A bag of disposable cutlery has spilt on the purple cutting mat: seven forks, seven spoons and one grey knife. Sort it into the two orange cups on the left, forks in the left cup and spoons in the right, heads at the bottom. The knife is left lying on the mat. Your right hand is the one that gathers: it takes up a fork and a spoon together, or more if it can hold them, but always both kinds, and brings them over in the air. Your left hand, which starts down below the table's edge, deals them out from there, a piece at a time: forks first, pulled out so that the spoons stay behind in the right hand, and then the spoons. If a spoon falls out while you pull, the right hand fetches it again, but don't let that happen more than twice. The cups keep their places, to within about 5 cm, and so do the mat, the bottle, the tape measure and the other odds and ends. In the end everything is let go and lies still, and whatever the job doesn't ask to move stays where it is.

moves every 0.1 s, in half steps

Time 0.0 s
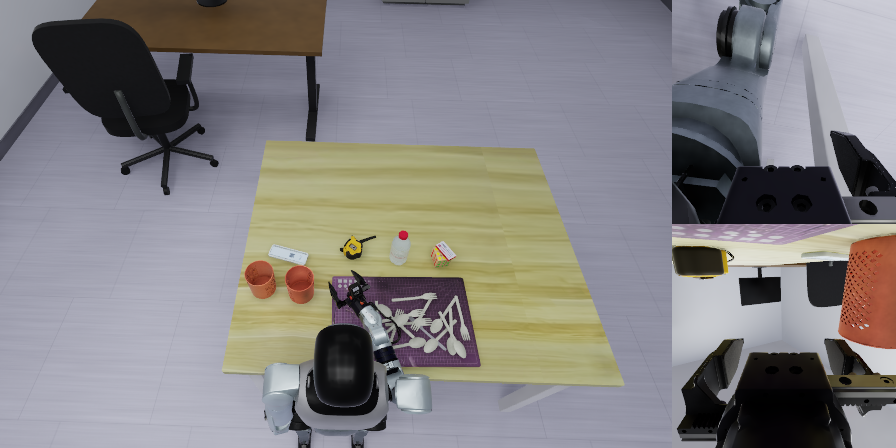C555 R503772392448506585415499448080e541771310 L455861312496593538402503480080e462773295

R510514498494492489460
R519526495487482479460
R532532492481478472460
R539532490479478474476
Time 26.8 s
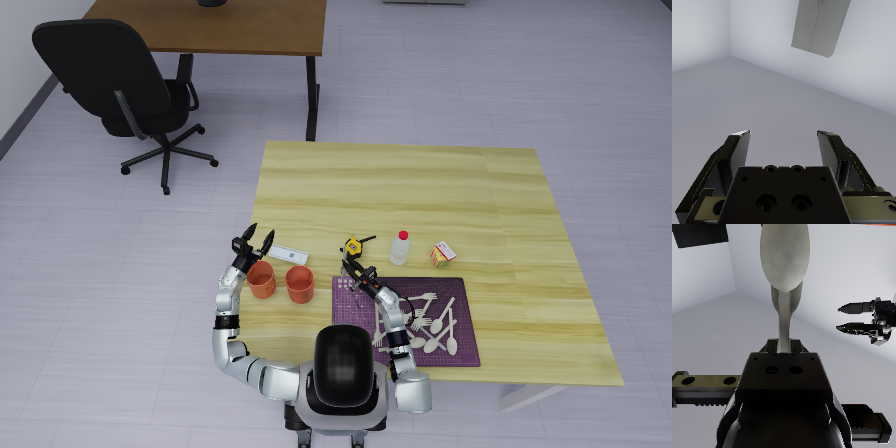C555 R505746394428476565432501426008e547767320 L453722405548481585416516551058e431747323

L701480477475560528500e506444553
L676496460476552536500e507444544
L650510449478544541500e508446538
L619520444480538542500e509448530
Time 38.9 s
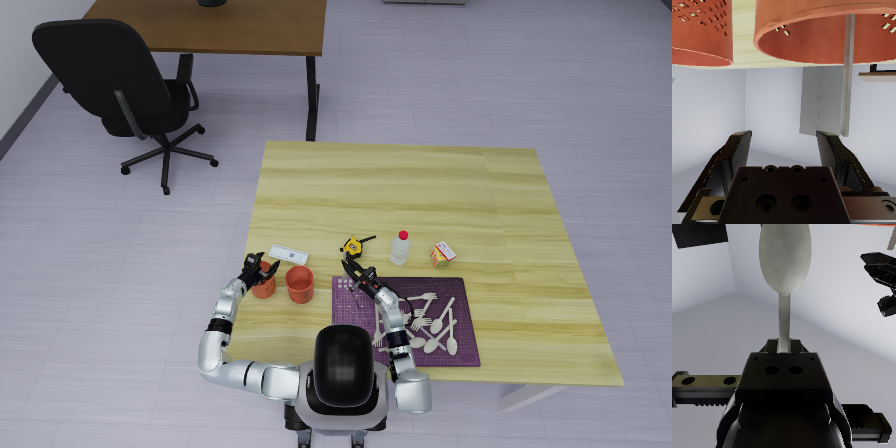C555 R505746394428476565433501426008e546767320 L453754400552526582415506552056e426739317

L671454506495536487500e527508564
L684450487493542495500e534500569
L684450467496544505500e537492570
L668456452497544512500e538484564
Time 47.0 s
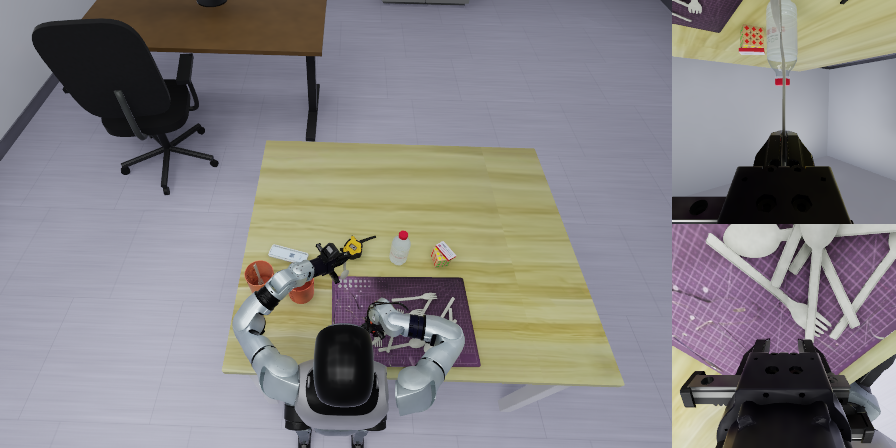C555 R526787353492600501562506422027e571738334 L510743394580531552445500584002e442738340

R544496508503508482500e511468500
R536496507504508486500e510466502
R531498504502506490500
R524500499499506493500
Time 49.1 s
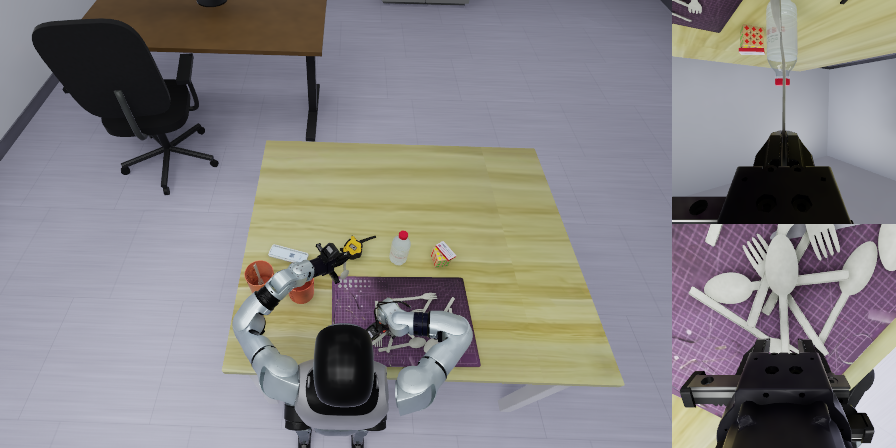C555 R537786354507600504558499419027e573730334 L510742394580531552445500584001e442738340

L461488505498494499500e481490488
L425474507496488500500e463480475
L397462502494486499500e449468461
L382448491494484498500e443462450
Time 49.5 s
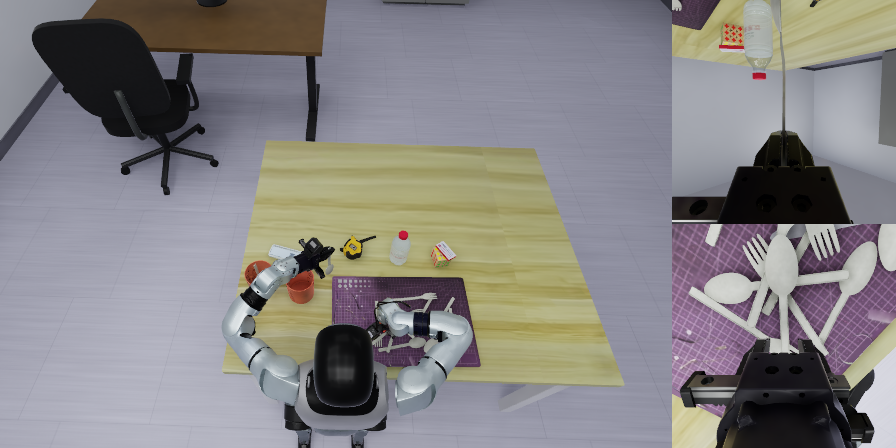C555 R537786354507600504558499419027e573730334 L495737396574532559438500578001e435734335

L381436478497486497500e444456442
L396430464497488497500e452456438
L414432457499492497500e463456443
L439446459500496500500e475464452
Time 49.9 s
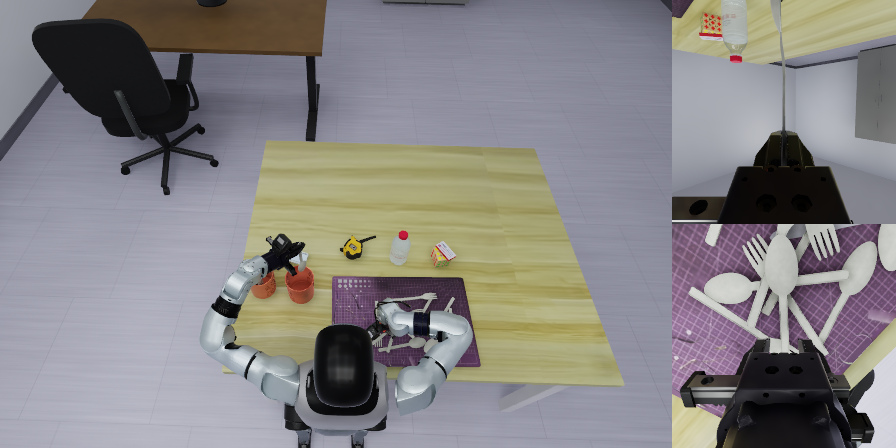C555 R537786354507600504558499419027e573730334 L476724391569531566431500572001e427726325

L463466469e485476468
L486488483e494490484
L496502494
L496508498
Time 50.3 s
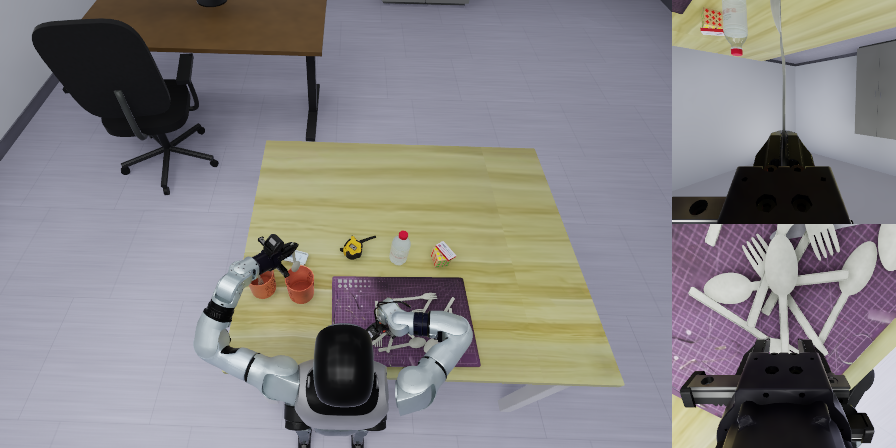C555 R537786354507600503558499419027e573730334 L473720388569530566431499573001e426723322

L496508498
L496508498
L496508498
L496506498
hold
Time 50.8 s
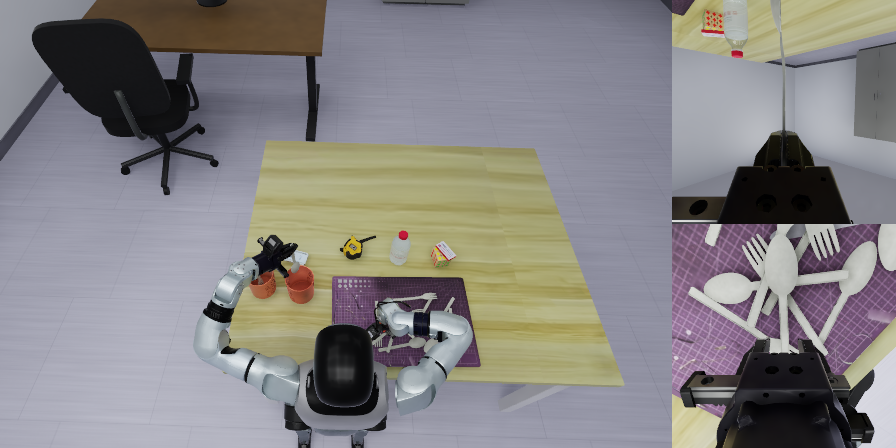C555 R537786354507600503558499419027e573730334 L472721388569531566431500572001e426724322

hold
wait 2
L498508504e500504500
L496528516500498500500e499514502
L493556527500496500500e499528502
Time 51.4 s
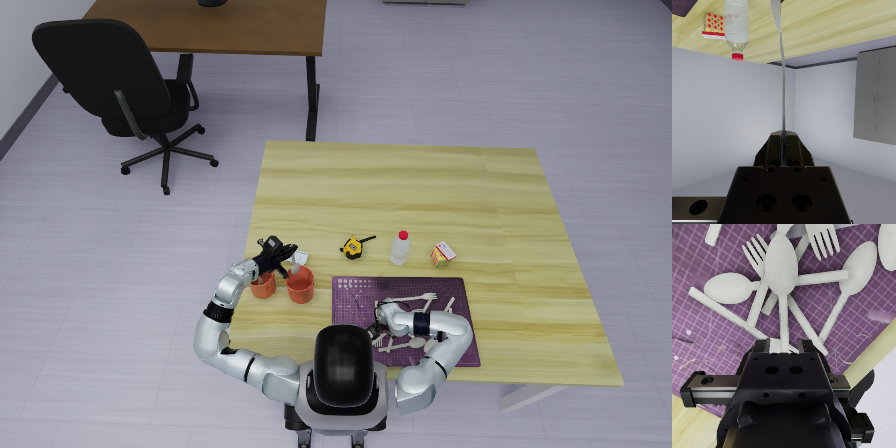C555 R537786354507600503558499419027e573730334 L472724389569531566431502572001e425725321

L491584535e500542500
L492604529504496502500e501550494
L494612519506498502500e501554487
L500612504507500503500e501552483
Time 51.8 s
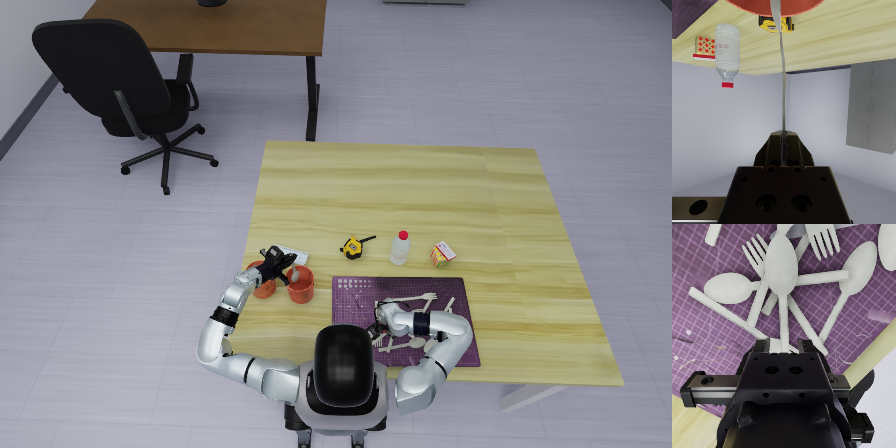C555 R537786354507600503558499419027e573730334 L470745393567532567429504570001e425734320

L508596492507504503500e503546482
L511576485507506503500e503538482
L509546489508506501500e503524488
L509520493506504502500e502512494
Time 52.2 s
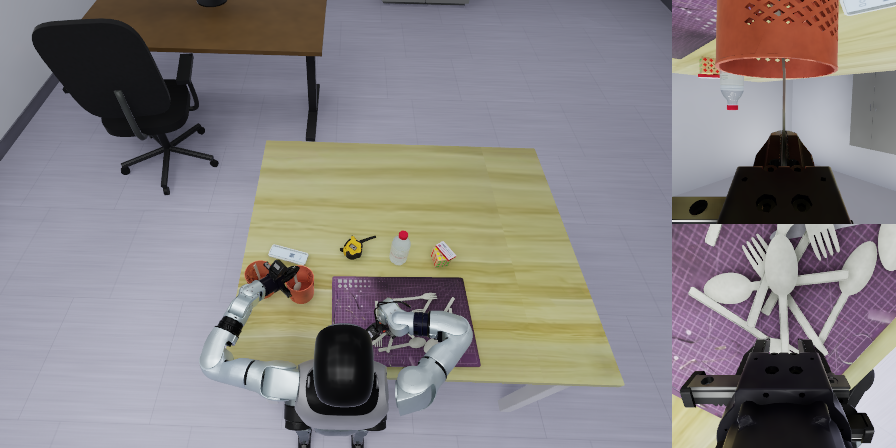C555 R537786354507600503558499419027e573730334 L471758391568531566430502572001e426740317

L505504498
hold
hold
hold
hold
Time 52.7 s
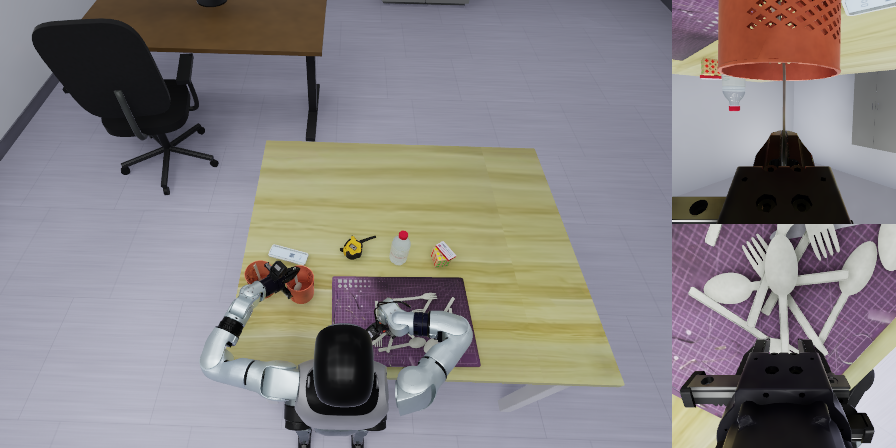C555 R537786354507600503558499419027e573730334 L471758390569531566431501572002e426740317

hold
hold
hold
R500512500
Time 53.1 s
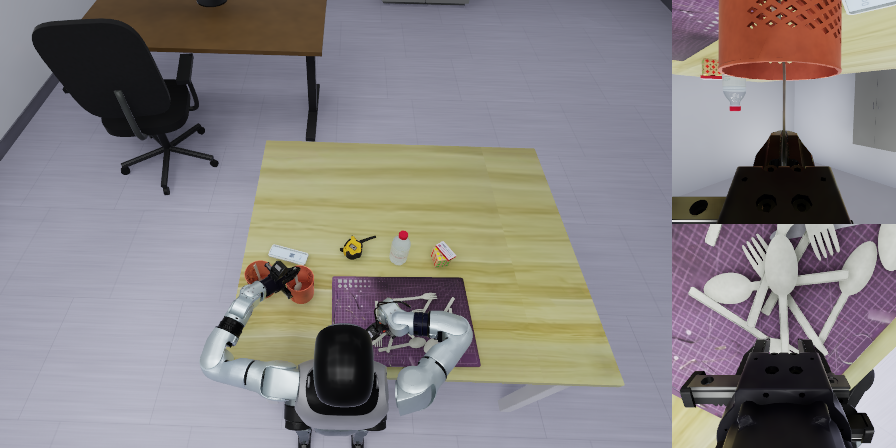C555 R537786354507600503558499419027e573730334 L472758390569531566431501572002e426740317

R499522502
R500528500
R499524502
R499520502
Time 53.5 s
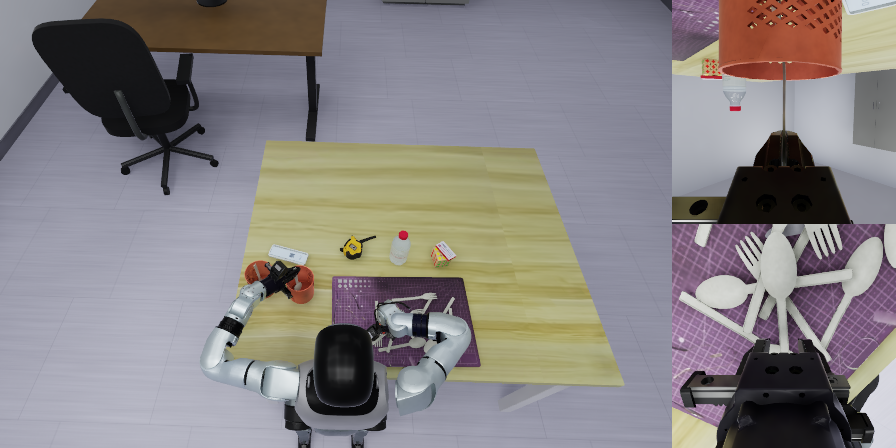C555 R537790354507600503556498417027e572732334 L472758390569531566431501572002e426740317

R497518501
R498518499
R500518500
R499514502
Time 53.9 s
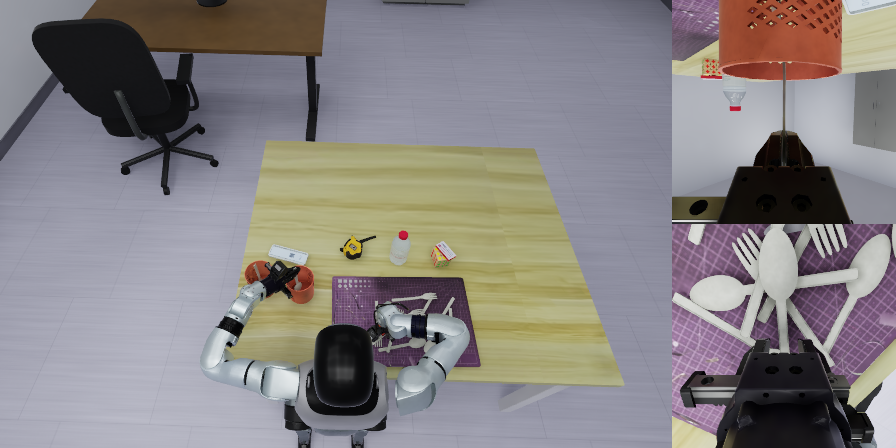C555 R537793354507600503556499417027e572734334 L472758390569531566431501572002e426740317

R497508501
R498504499
hold
hold
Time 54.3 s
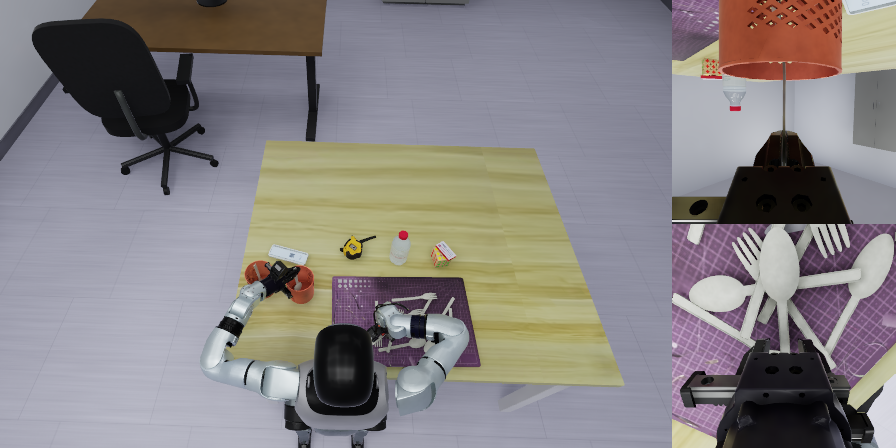C555 R537794354507600503557499418027e572734334 L472758390569531566431501572002e426740317

R498502499500498500472 L500500500500500500540
R498502499500498500472 L500500500500500500540
R498500499500498500485 L500500500500500500540
R500500500500500500491 L500500500500500500525
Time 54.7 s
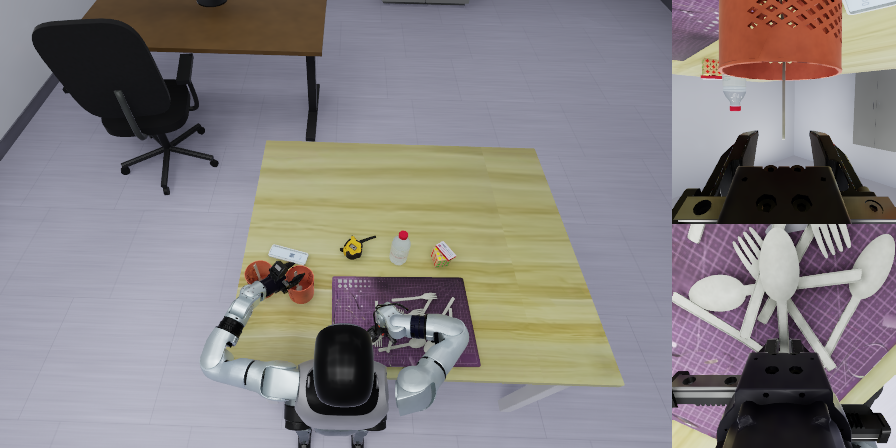C555 R537794354507600503557499418009e572734334 L472758390569531566431501572048e426740317

R500500500500500500491 L500500500500500500512
R498500499500500500491
hold
hold
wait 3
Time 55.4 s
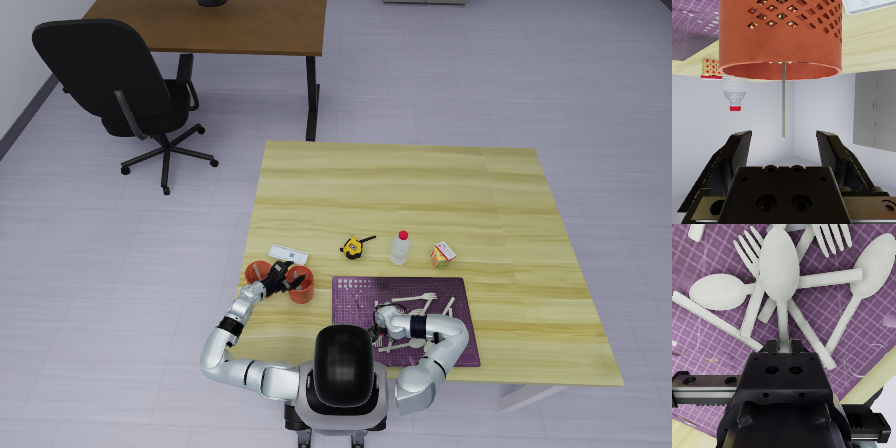C555 R537794354507600503557499418009e572734334 L472758390569531566431501572056e426740317

R500480500
R502462501
R523462523499512502491
R542474544498524504491
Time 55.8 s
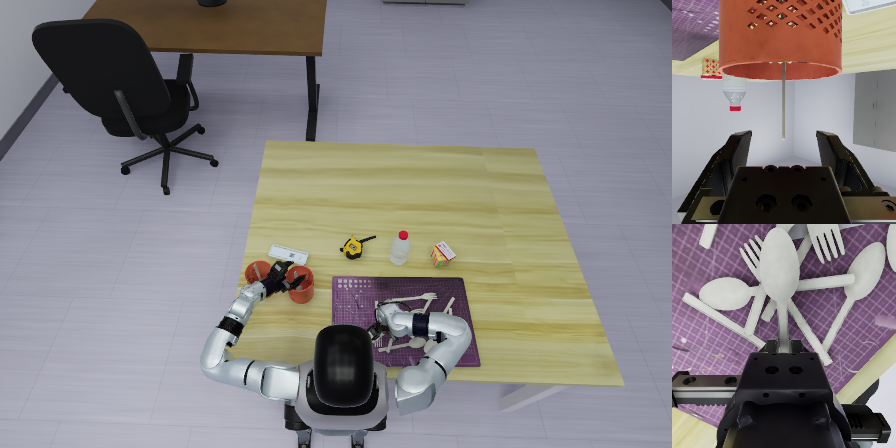C555 R539790356507600503556499417009e573731334 L472758390569531566431501572056e426740317

R556484558498530504491
R558488564498530504491
R557490566499530506491
R559490566499530506491
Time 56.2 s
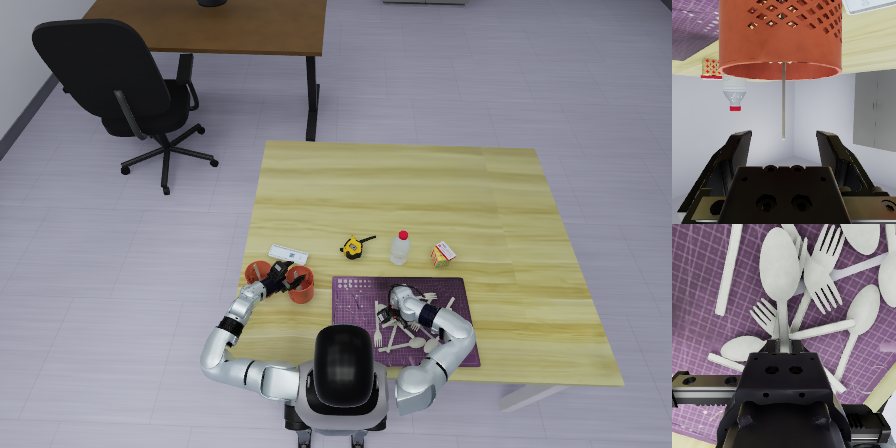C555 R549789366506600501541498409009e574730333 L472758390569531566431501572056e426740317

R561490565499532506491
R561490565499532506491
R559490566501532507491
R558490564502530505491
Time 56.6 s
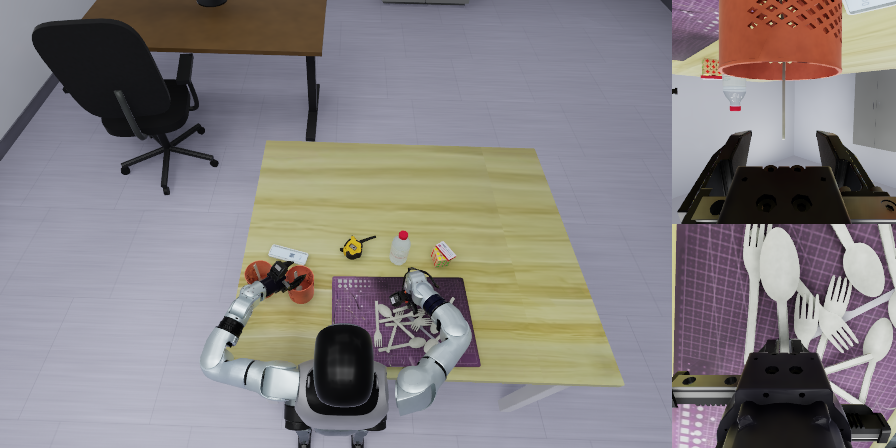C555 R559790376504600498525497403009e572731335 L472758390569531566431501572056e426740317

R554490556502528505491
R548490546502524505491
R543490538502522505491
R537490531503518503491
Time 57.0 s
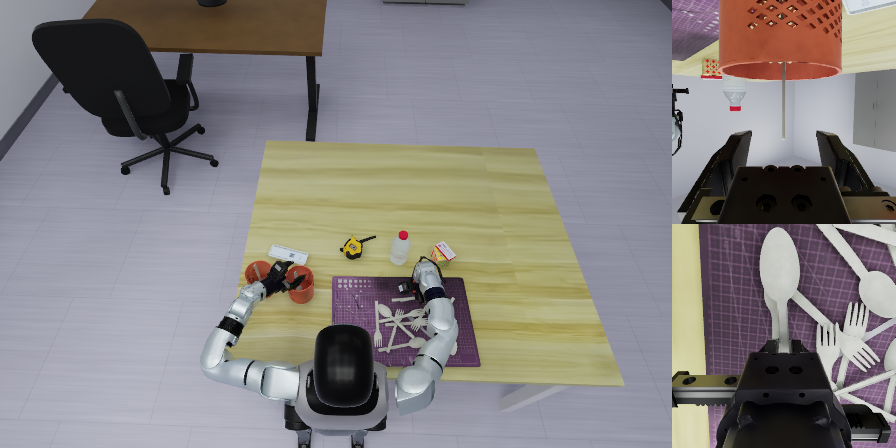C555 R565790383502600497514497401009e565733339 L472758390569531566431501572056e426740317

R530488521504514502491
R525494513504510502491
R517502507504508500491
R510506507
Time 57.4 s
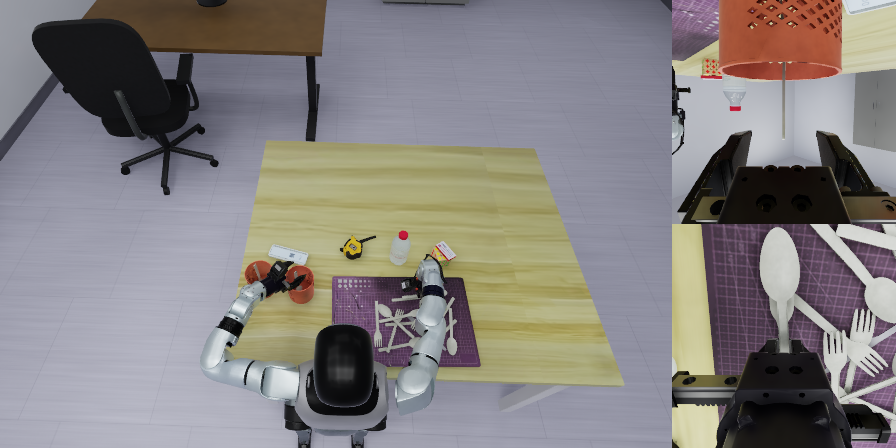C555 R567791385501600498511498401009e558735342 L472758390569531566431501572056e426740317

R513508505
R511510500
R510504502
R510498502
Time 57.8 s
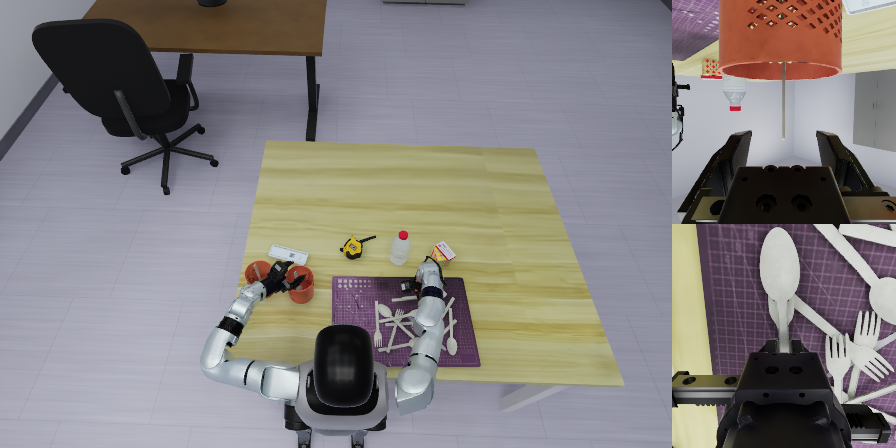C555 R567793385500600499510499400009e557736342 L472758390569531566431501572056e426740317

R509496504
R507496503
R509494504
R510494502
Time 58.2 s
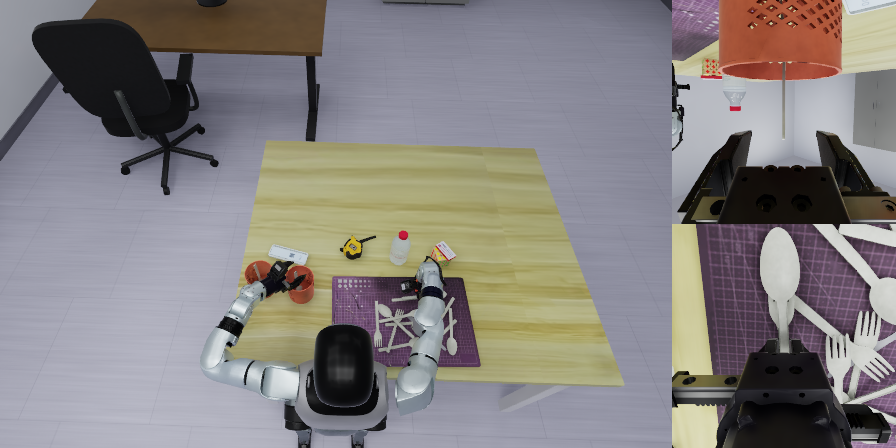C555 R567793385501600499510499400009e557736342 L472758390569531566431501572056e426740317

R507496503
R506496502
R506496502
R503496503
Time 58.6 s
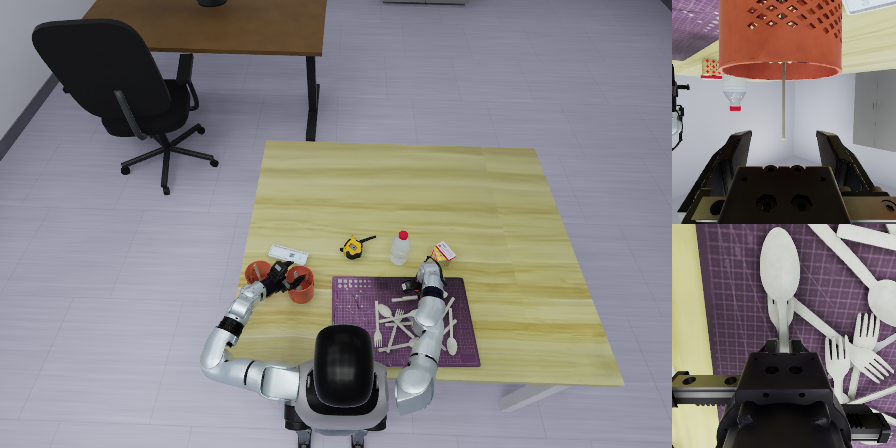C555 R568793385501600499509499400009e557736342 L472758390569531566431501572056e426740317

R501496503
hold
hold
hold
hold
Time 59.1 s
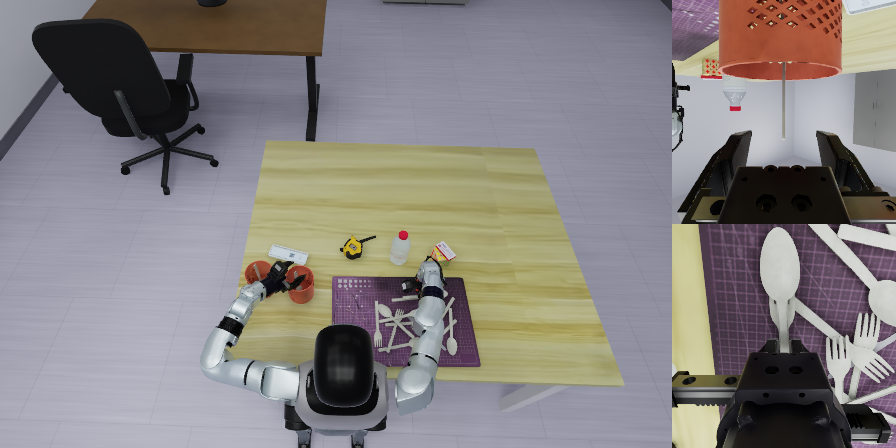C555 R568792385501600500509499400009e557736342 L472758390569531566431501572056e426740317

R502500501500500500518
R502500501500500500518
R500500500500500500514
hold
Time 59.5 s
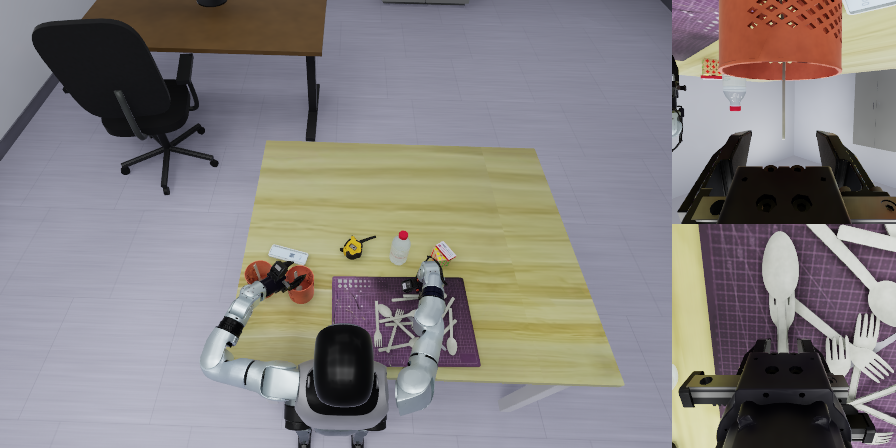C555 R568792385501600500509499400026e557736342 L472758390569531566431501572056e426740317

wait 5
R493506501
R487510501
R485514500
R486514498
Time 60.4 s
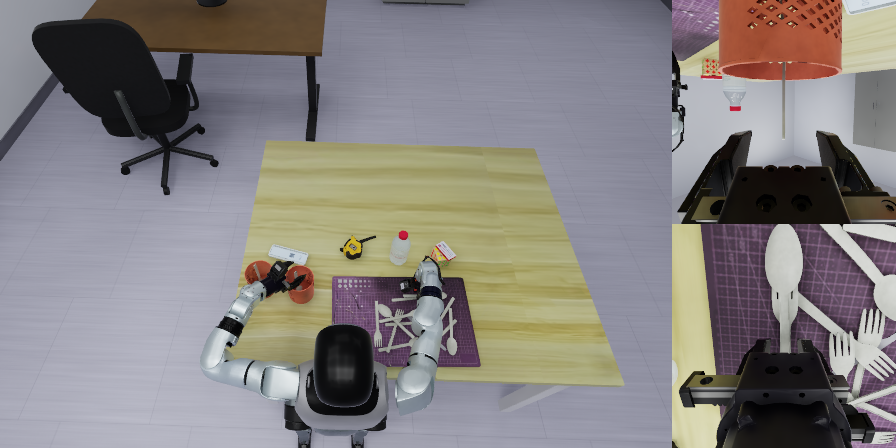C555 R566793386501600500509500400026e556736342 L472758390569531566431501572056e426740317

R484516496498498499500
R484518496
R484516496
R489512495
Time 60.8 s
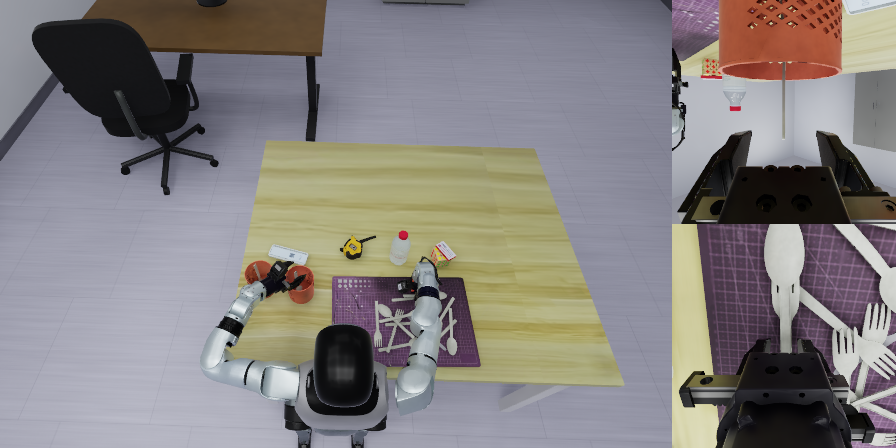C555 R565795386502600500509500400026e556737342 L472758390569531566431501572056e426740317

R493508497
R495508496
R500506496
R500506496e493504501
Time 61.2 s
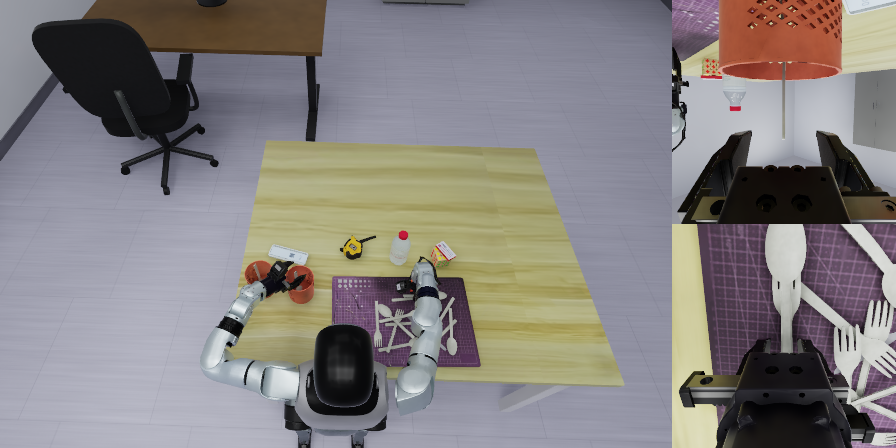C555 R564795386502600500510499401026e556737342 L472758390569531566431501572056e426740317

R498506495e488504502
R497506497e488504503
R496502498e483504504
Re481504505
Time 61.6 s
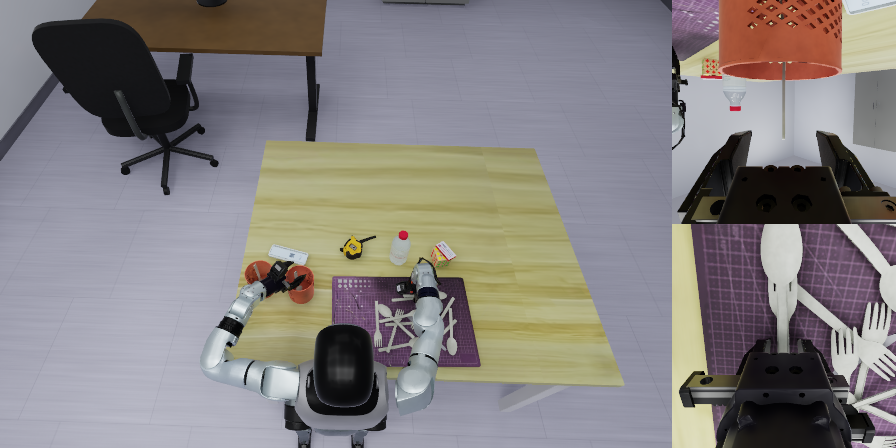C555 R564796385502600499510499400026e557737342 L472758390569531566431501572056e426740317

Re481506505
Re483506504
Re483506504
Re483508504
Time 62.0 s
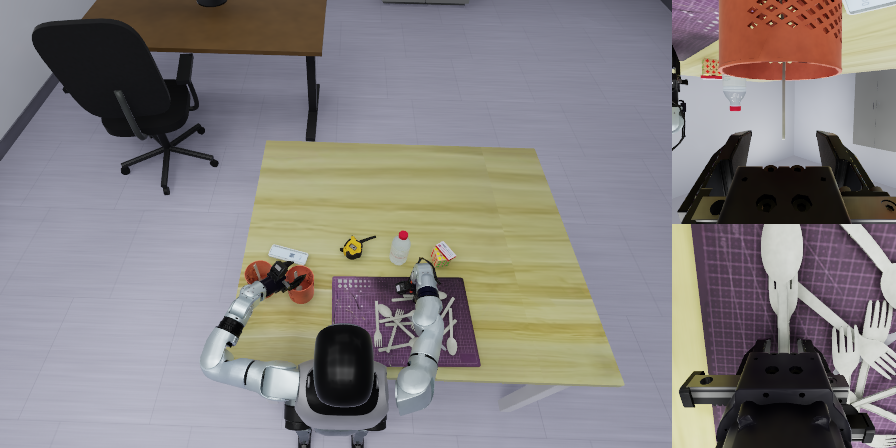C555 R564796385502600499510499400026e557736342 L472758390569531566431501572056e426740317

Re483508504
R502500501500500500473
R502500501500500500473
R504500500498502499486
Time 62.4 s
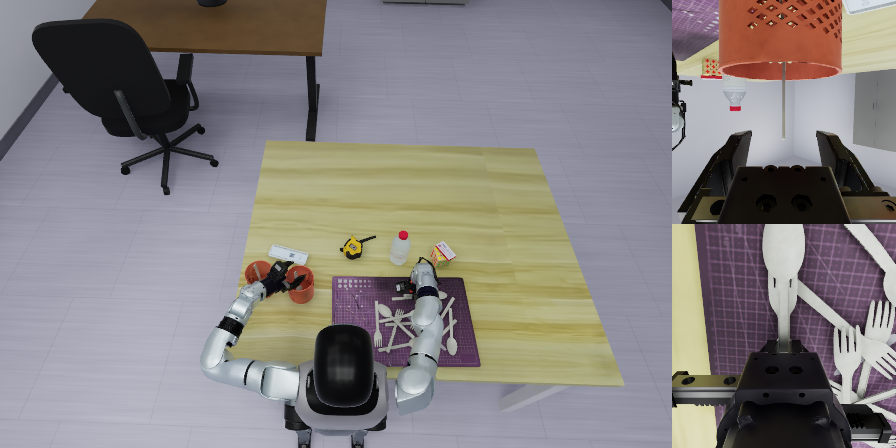C555 R564796386502600500510500400008e557736342 L472758390569531566431501572056e426740317

R503500499498500499492
R501502498500500500492
R501502498500500500492
hold
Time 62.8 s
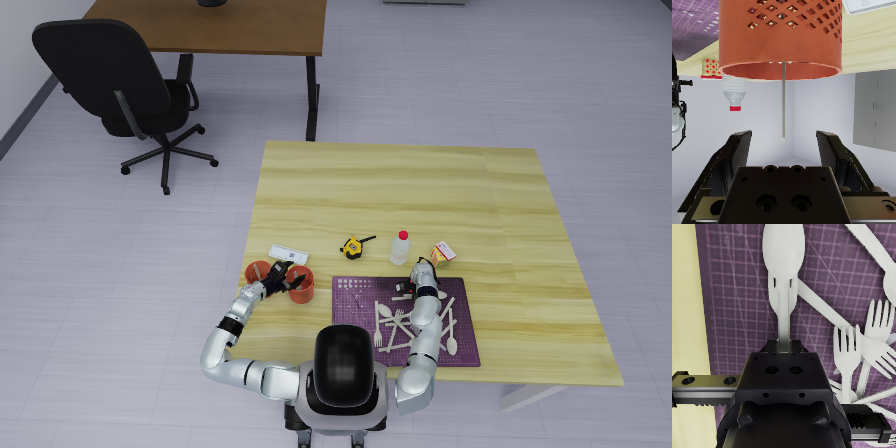C555 R563795385501600499511499401008e556737342 L472758390569531566431501572056e426740317

hold
hold
hold
hold
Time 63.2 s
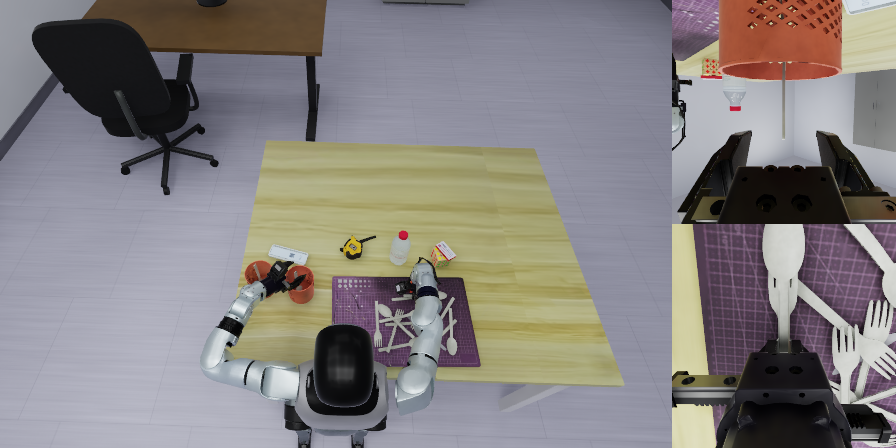C555 R564796385502600499511499401008e557736342 L472758390569531566431501572056e426740317

hold
hold
R500460500
R500422500
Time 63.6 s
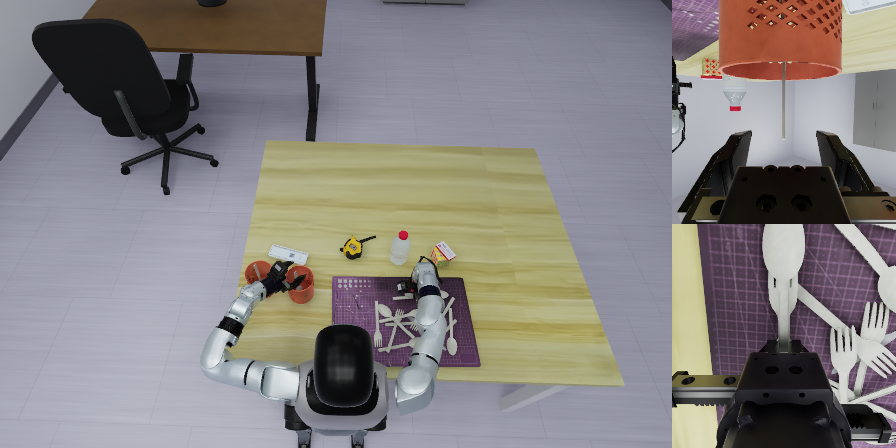C555 R565791386502600500509500400008e559733341 L472758390569531566431501572056e426740317

R491398496
R479400493497494503492
R485438494
R488474497
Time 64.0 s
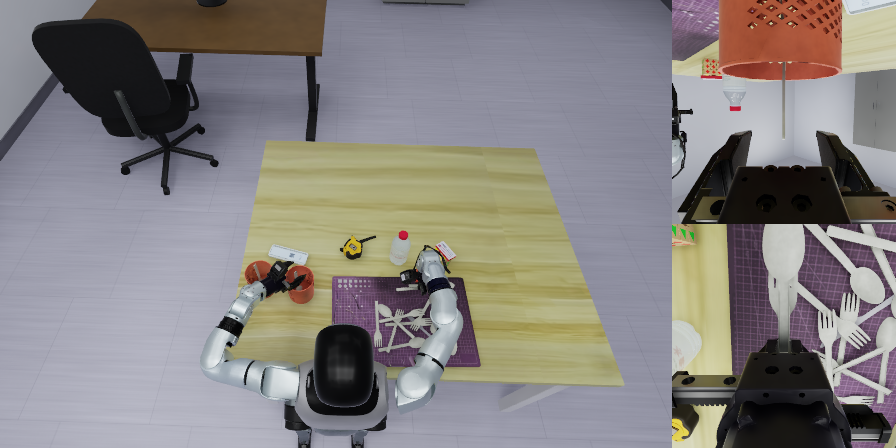C555 R565777385502600500511500401008e566723339 L472758390569531566431501572056e426740317

R492496499
R495496502
R494496504
R494496504
R495496502
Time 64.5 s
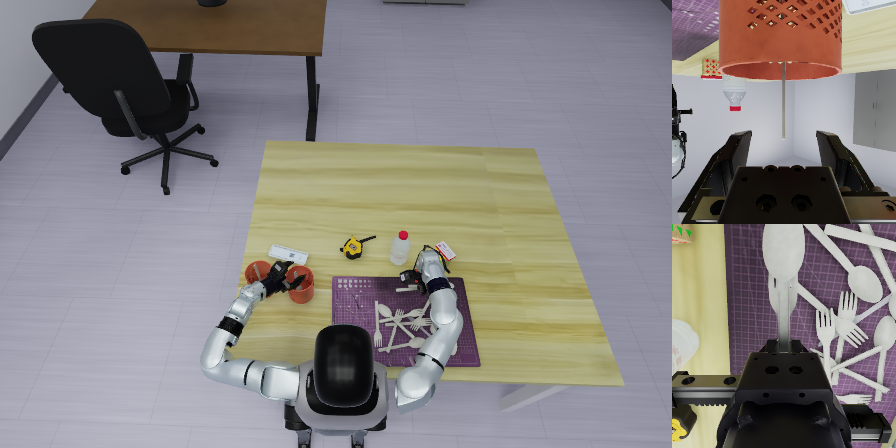C555 R564777385502600499510499401008e566723340 L472758390569531566431501572056e426740317

R495496502
R495498502
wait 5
R496500500502498501492e500500500
R482504506504494506492e500500500
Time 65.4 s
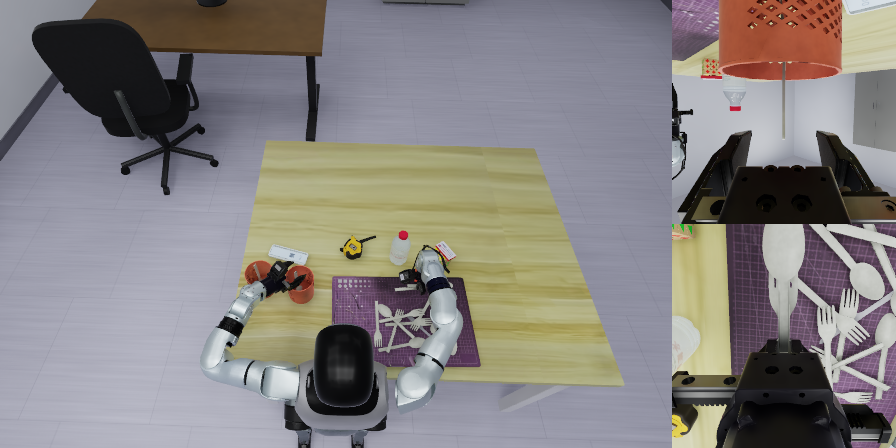C555 R563777385501600500511500401008e565723340 L472758390569531566431501572056e426740317

R459512511508488517492e503502499
R436516516514486528492e503506499
R413520515518482538492e505508498
R389518511521478548492e506510496
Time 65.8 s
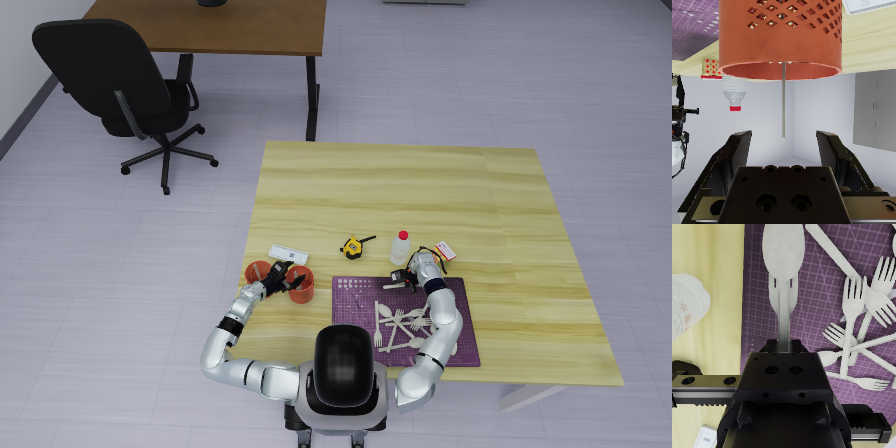C555 R551778389484598509519512403008e566723340 L472758390569531566431501572056e426740317

R371508506523480558492e508510497
R362496502522486566492e509512495
R354480496522490575492e509514495
R353462492520498580492e509514495
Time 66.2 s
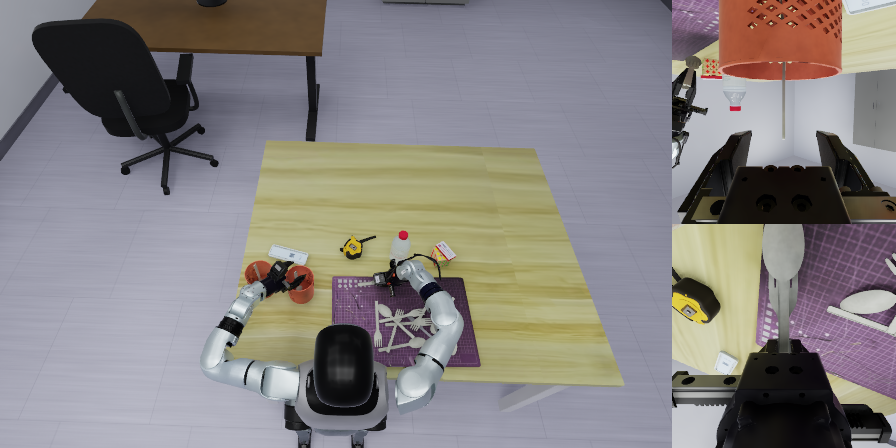C555 R528776390447582520518534408008e567725339 L472758390569531566431501572056e426740317

R358442487516504585492e509514495
R375428488511514587492e509514495
R397416493505524589492e509514495
R420410499500530587492e509514495
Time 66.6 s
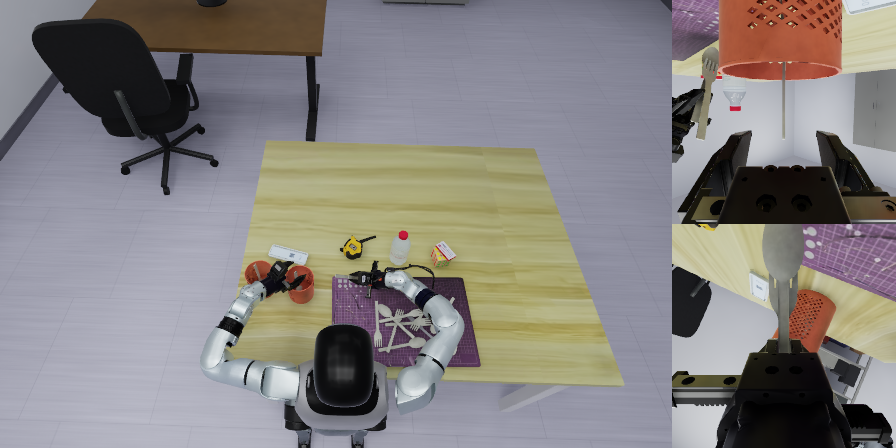C555 R507764389416544532489544411008e567727338 L472758390569531566431501572056e426740317

R445412502491536581492e507514494
R468420508485540576492e507512494
R486432513482540568492e507512494
R502446516480540561492e506512496
